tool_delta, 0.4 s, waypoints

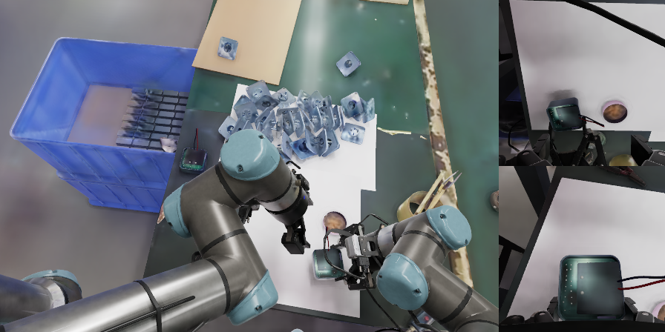R 211 854 165, -42 91 -3, -5 1 100, 69. L 122 714 218, 41 91 -6, 15 0 99, 88. Camera 902, 0 89 45, 100 0 0

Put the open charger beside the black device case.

R571541424492500518481 L500500500
